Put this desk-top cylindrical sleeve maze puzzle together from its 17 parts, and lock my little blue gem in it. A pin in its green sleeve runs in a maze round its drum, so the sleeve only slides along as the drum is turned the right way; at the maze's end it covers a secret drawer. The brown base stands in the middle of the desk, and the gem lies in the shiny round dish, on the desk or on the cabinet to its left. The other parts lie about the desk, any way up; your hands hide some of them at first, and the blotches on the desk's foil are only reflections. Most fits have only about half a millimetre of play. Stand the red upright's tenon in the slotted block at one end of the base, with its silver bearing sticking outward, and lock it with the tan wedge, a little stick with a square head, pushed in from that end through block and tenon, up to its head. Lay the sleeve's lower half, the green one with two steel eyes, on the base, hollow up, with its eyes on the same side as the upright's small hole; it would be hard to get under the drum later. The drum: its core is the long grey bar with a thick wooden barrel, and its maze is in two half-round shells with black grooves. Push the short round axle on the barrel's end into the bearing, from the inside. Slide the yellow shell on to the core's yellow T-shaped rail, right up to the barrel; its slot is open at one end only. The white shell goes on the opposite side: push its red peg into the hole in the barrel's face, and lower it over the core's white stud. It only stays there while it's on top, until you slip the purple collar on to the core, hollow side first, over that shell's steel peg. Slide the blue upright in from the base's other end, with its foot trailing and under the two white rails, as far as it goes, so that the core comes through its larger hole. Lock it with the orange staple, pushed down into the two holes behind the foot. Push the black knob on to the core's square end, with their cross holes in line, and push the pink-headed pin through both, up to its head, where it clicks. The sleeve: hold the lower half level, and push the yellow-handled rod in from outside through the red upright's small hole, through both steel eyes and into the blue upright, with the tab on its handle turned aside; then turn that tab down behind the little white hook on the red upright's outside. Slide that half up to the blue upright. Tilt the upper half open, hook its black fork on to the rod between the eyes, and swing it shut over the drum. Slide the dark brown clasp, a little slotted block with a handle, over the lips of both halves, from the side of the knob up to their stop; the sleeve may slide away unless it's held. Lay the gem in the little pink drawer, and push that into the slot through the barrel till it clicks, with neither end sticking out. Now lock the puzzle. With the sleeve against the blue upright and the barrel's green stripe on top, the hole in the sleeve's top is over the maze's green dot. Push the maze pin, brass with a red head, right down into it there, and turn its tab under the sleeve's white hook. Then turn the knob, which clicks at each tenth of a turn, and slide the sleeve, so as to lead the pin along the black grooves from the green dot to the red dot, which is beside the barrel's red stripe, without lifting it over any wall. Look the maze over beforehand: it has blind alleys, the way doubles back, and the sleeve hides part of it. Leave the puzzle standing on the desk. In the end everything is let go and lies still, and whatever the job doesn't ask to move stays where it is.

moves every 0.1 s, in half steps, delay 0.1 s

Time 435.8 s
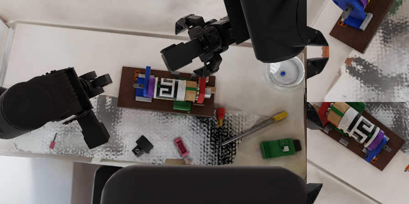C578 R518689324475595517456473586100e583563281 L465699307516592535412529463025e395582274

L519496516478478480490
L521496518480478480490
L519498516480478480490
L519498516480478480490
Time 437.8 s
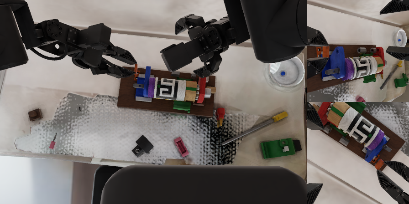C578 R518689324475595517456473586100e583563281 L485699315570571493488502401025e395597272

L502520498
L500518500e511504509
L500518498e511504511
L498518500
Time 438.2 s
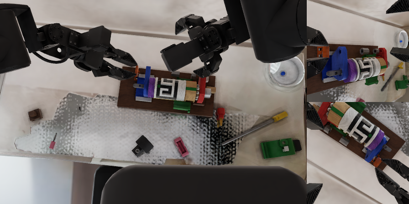C578 R518689324475595517456473586100e583563281 L485703315571570494490502401025e396599273

L498514500
L498510498
L498506498
L500504498
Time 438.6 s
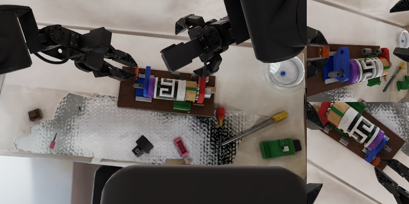C578 R518689324475595517456473586100e583563281 L485704315571571494490502401025e397600274

hold
hold
L498504498
L498504498
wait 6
L500500498
L500500496
hold
hold
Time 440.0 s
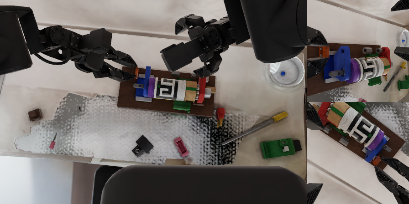C578 R518689324475595517456473586100e583563281 L485705315570571493489501401025e397600274

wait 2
L498502500498498500490
L498504502
L498510502
L500512500
L502514498
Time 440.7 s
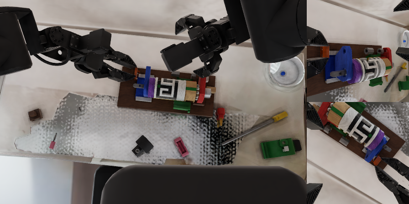C578 R518689324475595517456473586100e583563281 L485706314571571493490501400025e398601274

L500514500
L500510500
L500504500
hold
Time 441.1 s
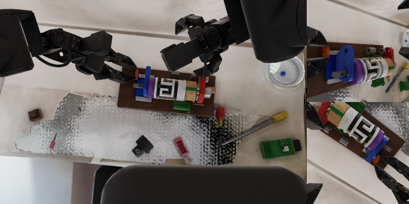C578 R518689324475595517456473586100e583563281 L485708314571571493490501400025e399602275

hold
L500502502
L500504502
hold
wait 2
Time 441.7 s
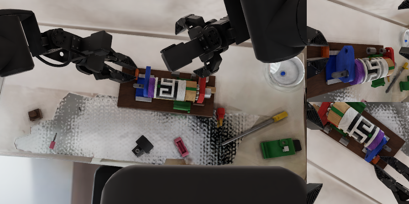C578 R518689324475595517456473586100e583563281 L485708315571570493490501401025e399602275

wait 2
L498500500
L498500500500500500517
L500500500500500500517
L500500500500500500514
L500500500500500500506
hold
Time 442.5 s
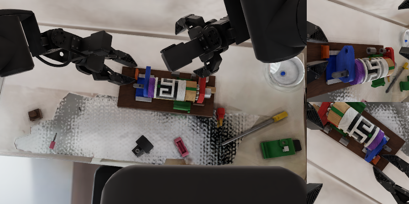C578 R518689324475595517456473586100e583563281 L485708315571570493490501401039e399602275

hold
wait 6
R510490497498502498500 L478480500500502502500
R521482494496506496500 L456460500502504504500
R524476496496508496500 L445448506504506504500
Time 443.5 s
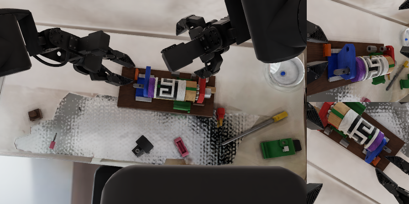C578 R520688323477596516457476587100e583561280 L480705314569572492489500401040e397600273

R529472494496508494500 L460466493503516510490
R535466493494508494500 L471484484507526519490
R537464491494510494500e524476482 L480492478506532521492
R539464493494512494500e524476482 L484494479506532521500
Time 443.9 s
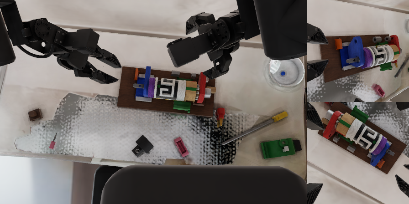C578 R527682321482598513462481591100e586556277 L472701311559579484472501404031e394594272

R531464488494510494500 L484496479508530523500
R531462492496510494500 L484494475506530523500
R533464493494510494500 L482494474506530521500
R537464493494510494500 L482496476506532521500
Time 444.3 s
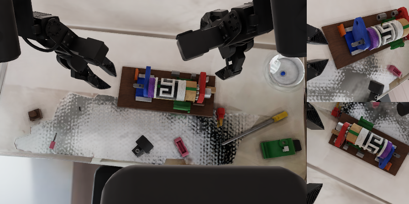C578 R532677318487599510468486594100e589552274 L469701307543588478454500411030e395589274

R537464493496510494500 L482498476506532523500
R537466491494510494500 L482496476506532523500
R537466491494510494500 L482496474506530521500
R537464491494510494500 L482498474506530521500
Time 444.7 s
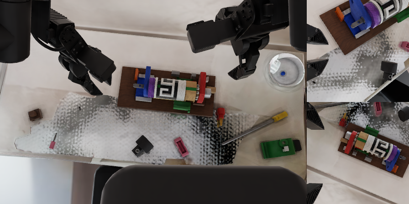C578 R540670316492599506474492596100e591547270 L464701302523594475436495423030e398585278

R537464489494510494500 L480498474506532523500e528470524
R537464491494510494500 L480496474506532523500e532468525
R537466491494512494500 L478496476506532523500
R537466493496512494500 L480498474506532523500
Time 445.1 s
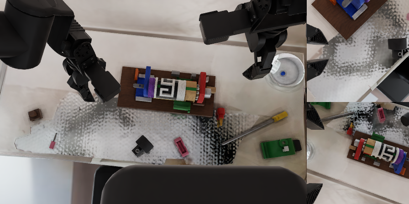C578 R547664313497600502481498598100e593542266 L460701297502597477422487439030e403580282

R537466491494510494500 L480498474506532523500
R537464491494510494500 L480498472504530522500
R537464493495510492500 L476498472506530523500
R537464491495510492500 L476498470508532521500
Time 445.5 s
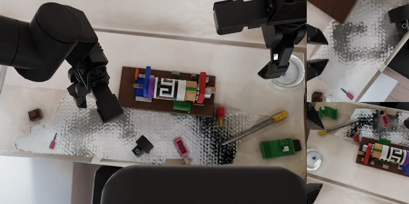C578 R554657311501600497488503599100e595538262 L455701292482597483413476456030e410576286

R537466491494512494500 L473498464509534515500
R537464491496512494500 L467498459511536511500
R537464493496510494500 L462498453514534503500
R537464491494510494500 L460496447514534497500
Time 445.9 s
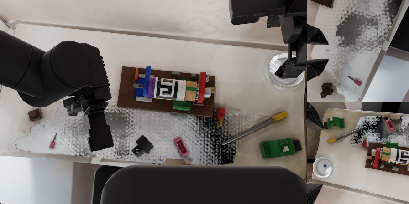C578 R561651308506600492496508600100e595534258 L450701286471596498407471476030e415573288

R537466491494512494500 L454496442515530493500e495474492
R537466493496512494500 L453498440515530489500e498480494
R537464493494510494500 L449498438515530489500
R539464493494510494500 L445498435515528489500
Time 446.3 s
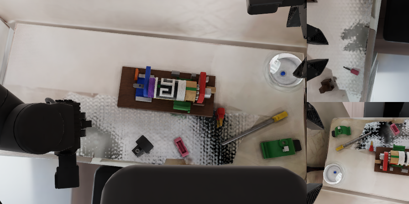C578 R568644306509599487503513599100e596531254 L443700278480596518402481495030e414570287

R524478500498508496500 L459500455506514496500
R510490503 L459502455502512498500
L472500468509518493500
L458504452506516496500
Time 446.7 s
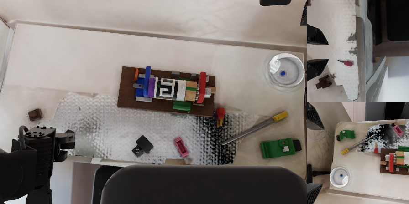C578 R571641305511598485507515599100e596530252 L438700271491595529401488509030e415573288

L468504471502508500500e482528495
L472504476502506500500e477520490
L483500487506510496500
L476504480504508500500
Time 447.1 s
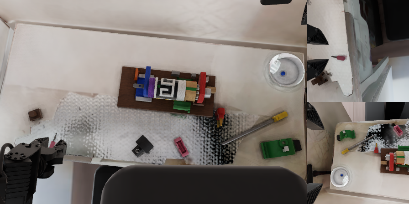C578 R572641305511598485508514599100e596530252 L434700265497594533402491516030e412579287

L481502484504506500500
L485502487502506498500
L485502489502506498500
L485502489504506498500
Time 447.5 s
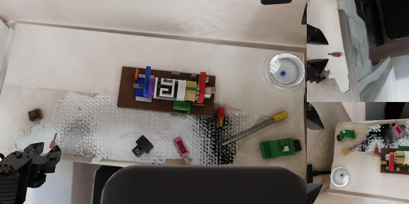C578 R572641305511598485508514599100e596530252 L432700262500593536403492521030e409583285

L485502489504504498500
L489502493
L492502497
hold
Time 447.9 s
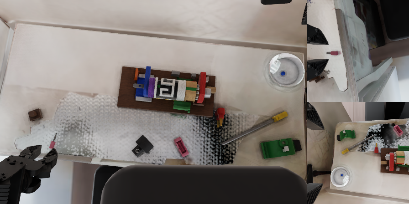C578 R572641305511598485508514599100e596530252 L430700261503593538403493524030e406585283

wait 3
L495520508498500498500
L495536516496500494500
L499536518499500492500
L501522512
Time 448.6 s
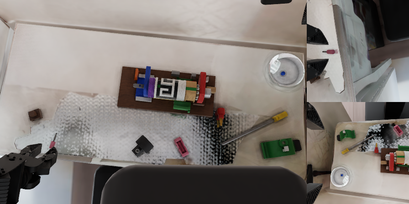C578 R572641305511598485508514599100e596530252 L429705263506593536403497524030e406586284

L499518508
L501520508
L501520508498500498500
L504512506
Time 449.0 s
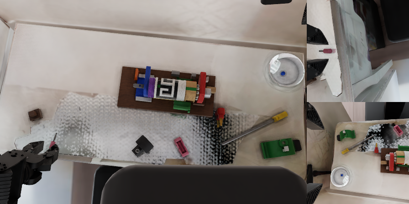C578 R572641305511598485508514599100e596530252 L429709264506593536403497523030e406588284

L504510506
L503512508
L504514506
L504514506
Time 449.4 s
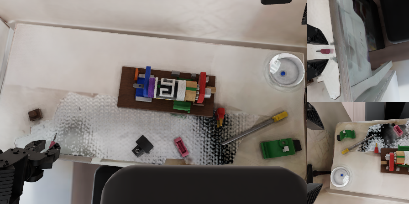C578 R572641305511598485508514599100e596530252 L429711265507593536403498523030e406589284

L504510504
L502504502
hold
L502500500500500500470
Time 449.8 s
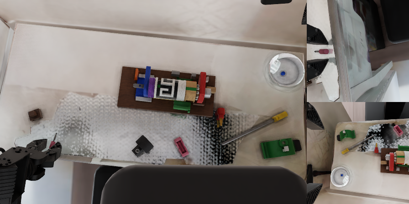C578 R572641305511598485508514599100e596530252 L429713266507593536403498523030e407590284

L502500500500500500470
L502500502500500500480
L502500502500500500492
L502500502500500500492
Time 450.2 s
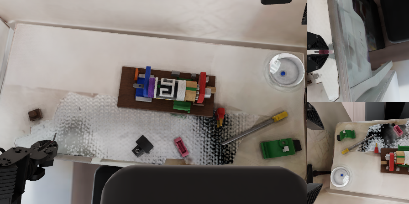C578 R572641305511598485508514599100e596530252 L429713266507593536403498523010e407589284

L502500500500500500492
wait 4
L502454498
L500410494
L519400516508496503492
L539410537514492505492
L557434543514492503492
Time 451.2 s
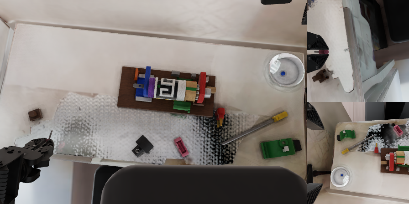C578 R572641305511598485508514599100e596530252 L432697267505592538403496522010e409579285

L557454543512494503492
L559462543512496503492
L538476527508498501492
L542486527508496501492
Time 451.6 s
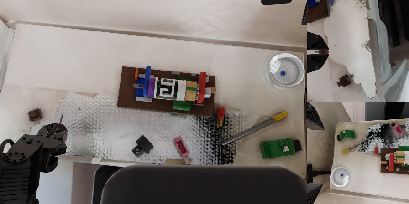C578 R572641305511598485508514599100e596530252 L442688275500589546402491517010e414574288

L549488538512494505492
L569486544512496501492
L544492526508498499492
L542498527508496501492e517524509
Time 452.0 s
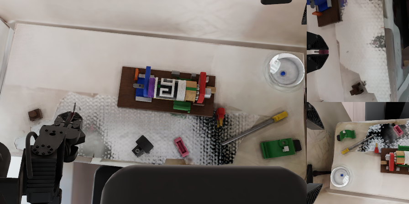C578 R572641305511598485508514599100e596530252 L451685282496585553402487513010e419578291

L549502538512494505492
L569498546514496503492
L546500526508498501492
L546500528508496499492
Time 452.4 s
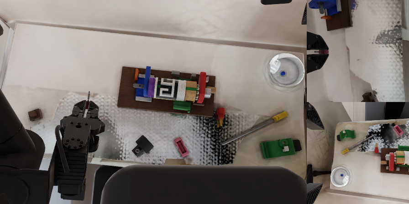C578 R572641305511598485508514599100e596530252 L461685289491581558402483508010e427583294

L549500538510492503492
L565500545510492501492
L544500530506496500492e520514504
L542498529502492498492e510504503
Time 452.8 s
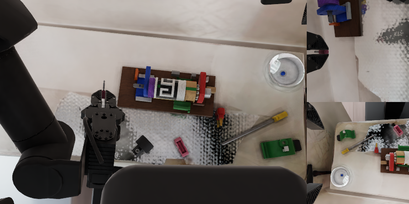C578 R572641305511598485508514599100e596530252 L469685295487577562402481503010e433585295

L547500538498486498492
L568496548498486494492
L546496532500490494492
L546496530497488492492
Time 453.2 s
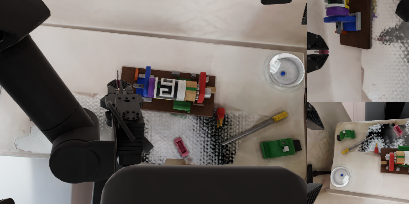C578 R572641305511598485508514599100e596530252 L477685302482578560402482494010e436586296

L549502534491482493492
L566496549493480489492
L544496532497488492492
L542498531494486494492
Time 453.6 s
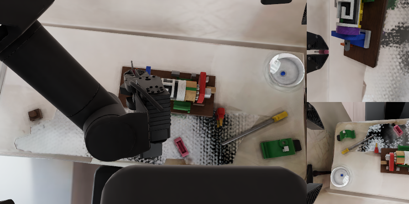C578 R572641305511598485508514599100e596530252 L487685309479582554402486484010e438587296

L547506536489482493492
L566502549491480489492
L540500529494488494492
L538512527496488494492
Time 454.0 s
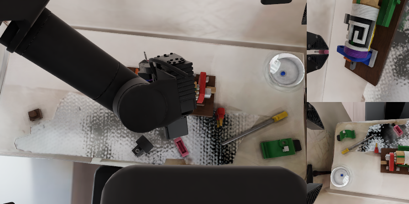C578 R572641305511598485508514599100e596530252 L495686316477586546404488474010e440590296

L544530532493484493492
L555536541491480491492
L532522525494488496492
L530528521496490496492
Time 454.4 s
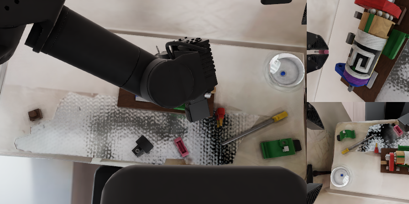C578 R572641305511598485508514599100e596530252 L504691322476589539407491464010e446596296

L536542525492486495492
L542548529493484493492
L526532520496490496492e519542489
L519530514496494498492e513540489
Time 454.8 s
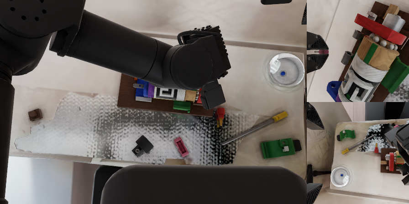C578 R572641305511598485508514599100e596530252 L510698326476591533410492457010e452602295

L517534511494492498492
L519532514496492496491
L515526509498494498491
L508522505
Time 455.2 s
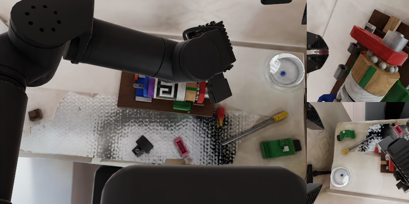C578 R572641305511598485508514599100e596530252 L514705329476592530412492453010e455608293

L504520502e501526490
L500518500e495528490
L498518498
L498516500
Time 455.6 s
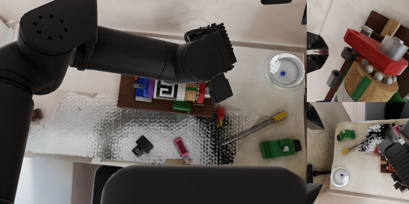C578 R572641305511598485508514599100e596530252 L515708329476592529412492452010e457612291

L500514502
L502512502
L500508502e494516494
Le492512495
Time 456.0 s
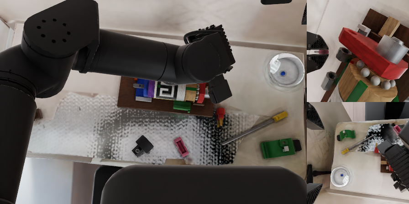C578 R572641305511598485508514599100e596530252 L515711329476592529412492452010e457614290

hold
hold
hold
L500504500
L500508500
